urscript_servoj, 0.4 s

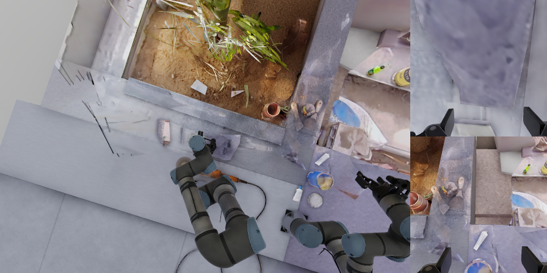R joints -71 -53 -111 -77 81 15, 379 -360 425, 50 1 -87, 2 -100 0, 87. L joints -46 -72 -146 -52 90 129, 293 401 60, 0 0 -100, -100 -8 0, 87. Camera 282 353 1422, 5 2 -100, 30 -95 0
servoj([-1.2433, -0.9306, -1.9412, -1.3388, 1.4196, 0.2616]) # right
rq_move(2) # right
servoj([-0.8031, -1.2615, -2.5477, -0.9010, 1.5710, 2.2495]) # left
rq_move(1) # left

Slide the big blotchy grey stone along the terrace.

rq_move(0) # right
servoj([-0.8004, -1.2883, -2.5649, -0.8560, 1.5709, 2.2500]) # left
rq_move(0) # left
